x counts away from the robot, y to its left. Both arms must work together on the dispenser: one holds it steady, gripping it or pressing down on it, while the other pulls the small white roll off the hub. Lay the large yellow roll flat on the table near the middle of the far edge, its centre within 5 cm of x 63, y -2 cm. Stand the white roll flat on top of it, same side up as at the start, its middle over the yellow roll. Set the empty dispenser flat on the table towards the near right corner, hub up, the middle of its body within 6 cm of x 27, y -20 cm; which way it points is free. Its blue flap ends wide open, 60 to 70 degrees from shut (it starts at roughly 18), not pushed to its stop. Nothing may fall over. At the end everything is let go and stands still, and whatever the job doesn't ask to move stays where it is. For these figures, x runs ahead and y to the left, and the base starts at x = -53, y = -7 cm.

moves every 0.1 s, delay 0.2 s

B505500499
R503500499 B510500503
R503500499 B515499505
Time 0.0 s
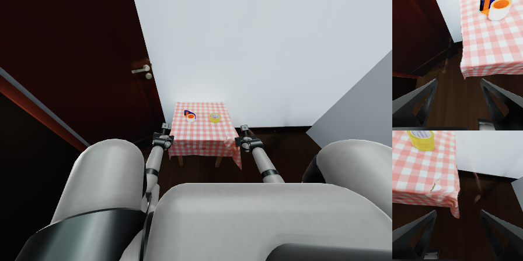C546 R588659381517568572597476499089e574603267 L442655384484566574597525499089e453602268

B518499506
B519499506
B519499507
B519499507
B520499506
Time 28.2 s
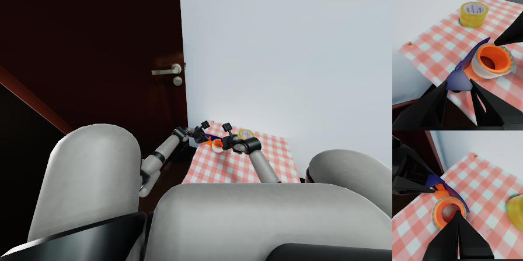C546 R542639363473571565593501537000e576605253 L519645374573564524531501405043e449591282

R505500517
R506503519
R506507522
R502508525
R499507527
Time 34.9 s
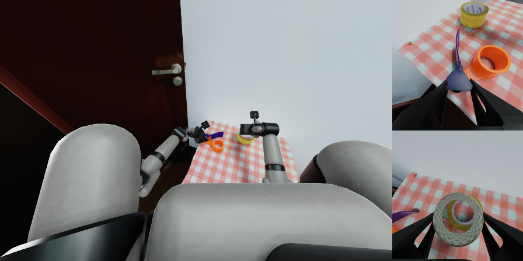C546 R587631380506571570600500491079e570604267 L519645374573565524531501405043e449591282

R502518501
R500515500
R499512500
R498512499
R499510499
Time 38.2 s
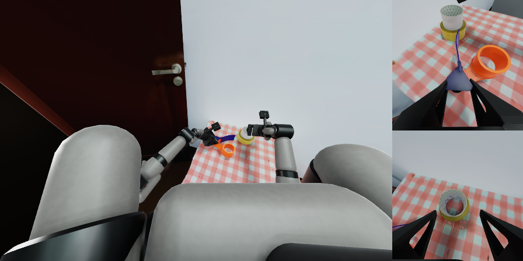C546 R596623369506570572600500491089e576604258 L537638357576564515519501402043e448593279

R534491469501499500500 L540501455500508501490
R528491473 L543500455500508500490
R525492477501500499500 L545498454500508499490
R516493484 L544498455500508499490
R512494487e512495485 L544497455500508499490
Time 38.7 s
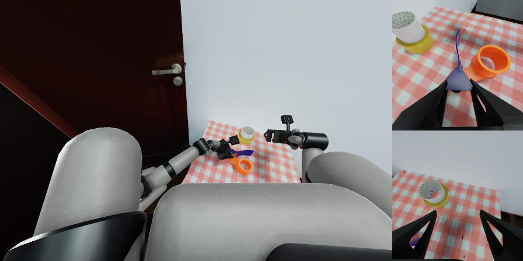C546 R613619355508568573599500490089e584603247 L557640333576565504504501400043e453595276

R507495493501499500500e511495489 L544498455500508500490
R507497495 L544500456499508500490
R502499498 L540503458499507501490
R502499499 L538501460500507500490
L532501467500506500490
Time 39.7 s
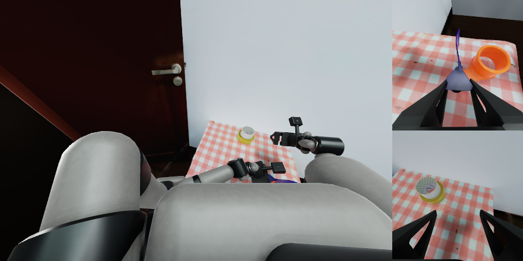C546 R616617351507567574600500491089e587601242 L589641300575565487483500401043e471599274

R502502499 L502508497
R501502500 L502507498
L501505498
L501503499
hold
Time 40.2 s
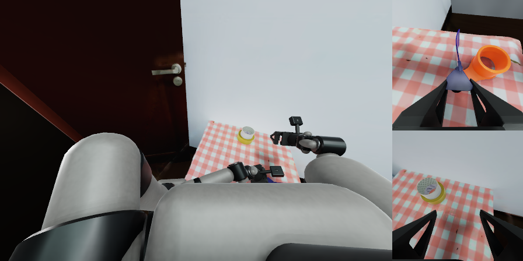C546 R617617351507567574600500491089e588601241 L589646298575565486482500402043e472600273

hold
hold
hold
hold
hold
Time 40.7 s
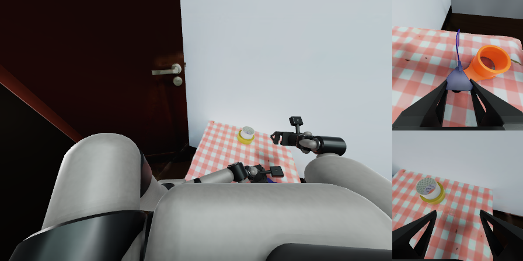C546 R617617351507567574600500491089e588601241 L589646298575565486482500402043e472600273

hold
L500501500500500500522
L500501500500500500522
L500501499500500500518
L499502499
L499502499
L499502499
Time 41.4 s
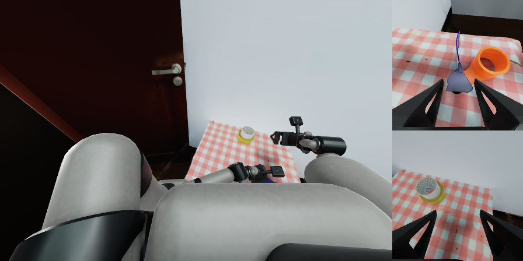C546 R617617351507567574600500491089e588601241 L590645298576564487482501402064e472600273

L499503499
L492493501
L487482502
L482473503
L478472503
L478474502
L481478501
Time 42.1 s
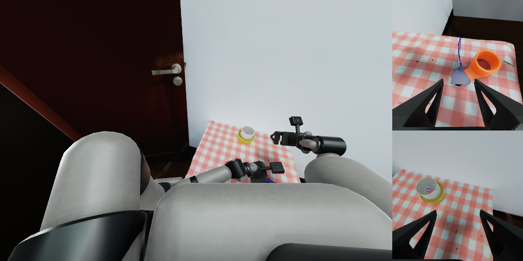C546 R617617351507567574600500491089e588601241 L585635300576563488483501401064e467599274

L486485500
L489490500
L493496499
L496500500
L497502500
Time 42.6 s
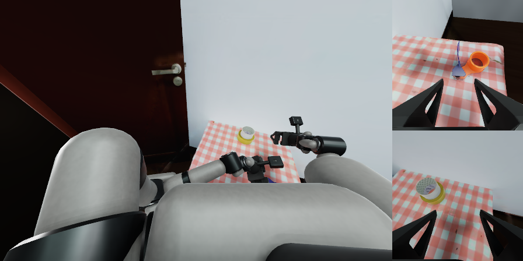C546 R617617351507567574600500491089e588601241 L579627300576564488483501402064e462597276

L498501500
L498502499
L498501499
L498502500
hold
hold
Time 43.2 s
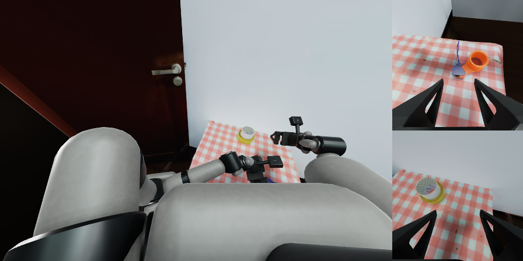C546 R617617351507567574600500491089e588601241 L579627300576564487482501402064e461597276

hold
hold
hold
hold
hold
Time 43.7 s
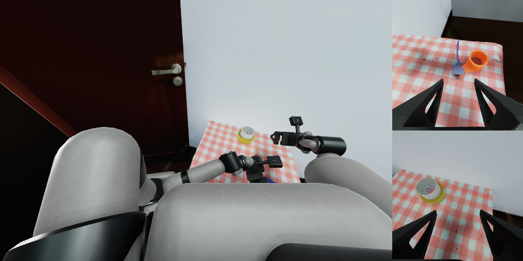C546 R617617351507567574600500491089e588601241 L579627300576564487482500402064e461597276

hold
hold
hold
hold
hold
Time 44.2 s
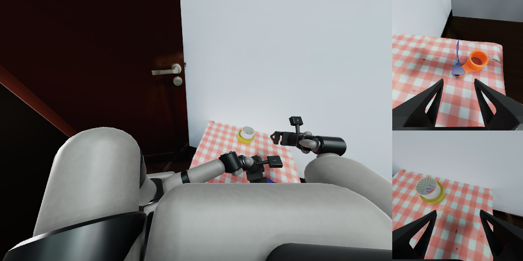C546 R617617351507567574600500491089e588601241 L579627300576564487482500402064e461597276

hold
hold
hold
hold
hold
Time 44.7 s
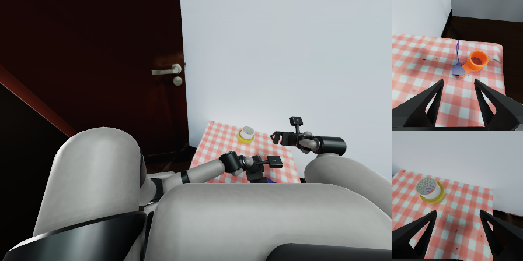C546 R617617351507567574600500491089e588601241 L579627300576564487482500402064e461597276

done
